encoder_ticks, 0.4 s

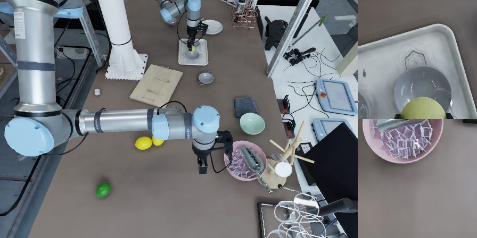R joints 89 -92 98 -90 135 0, 489 -784 221, 4 2 -100, 7 -100 -2, 88. L joints -33 -129 -96 -86 -113 -52, 437 119 96, 0 0 -100, -24 -97 0, 55. Camera 413 -1129 1003, -3 57 -82, 100 6 1
3062,999,3159,1019,3581,2050,88,1675,581,952,1066,768,1461,55

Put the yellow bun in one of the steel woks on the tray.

3062,999,3159,1019,3581,2050,88,1681,565,1040,992,771,1457,52
